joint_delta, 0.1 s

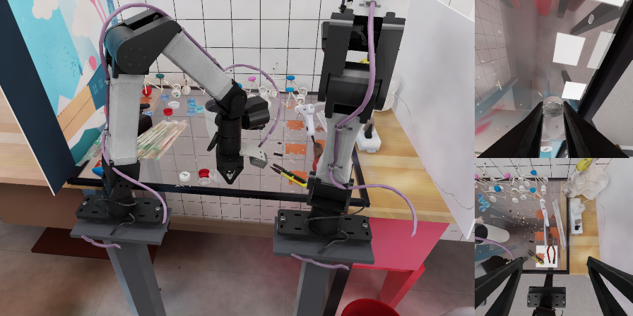R joints -12 74 91 -79 -7 -11, 277 -270 321, 48 1 -88, 1 -100 -1, 90. L joints -53 105 55 -42 0 27, 174 1 15, -1 2 -100, -98 -17 1, 27. Camera -528 -109 635, 78 10 -62, 12 -99 -1

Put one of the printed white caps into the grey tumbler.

L520431605329502500489
